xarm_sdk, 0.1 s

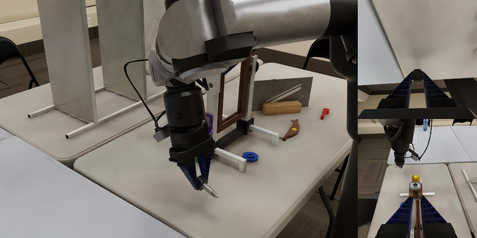R 381 53 265, 1 74 -67, 100 0 1, 20. L 259 297 80, -22 1 -98, -6 -100 1, 30. Camera -206 912 640, 58 -68 -45, -76 -65 0
right.set_servo_cartesian([381.4, 52.8, 265.0, 179.3, -47.8, 90.5])
right.set_gripper_position(164)
left.set_servo_cartesian([258.7, 297.0, 80.1, 179.6, 12.4, -3.8])
left.set_gripper_position(245)

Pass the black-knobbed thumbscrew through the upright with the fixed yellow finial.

right.set_gripper_position(0)
left.set_servo_cartesian([275.4, 280.4, 95.2, 178.5, 11.2, 8.6])
left.set_gripper_position(0)
